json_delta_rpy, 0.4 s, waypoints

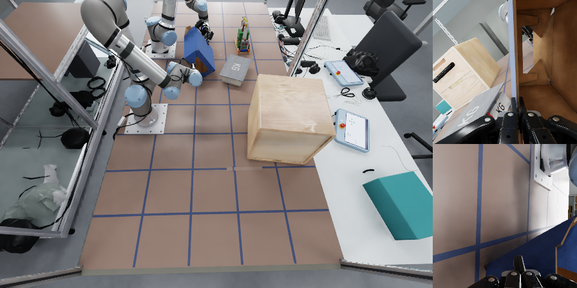R 306 -60 121, -11 84 -53, -6 53 85, 0. L 401 258 129, 9 -99 -5, -79 -5 -61, 4. Camera 421 -1124 993, 3 49 -87, 100 -3 2

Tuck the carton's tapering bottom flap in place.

{"right": {"position": {"x": 25.8, "y": 13.8, "z": 3.6}, "rotation": {"roll": 0.1, "pitch": -0.1, "yaw": 0.0}}, "left": {"grip": 0.00}}
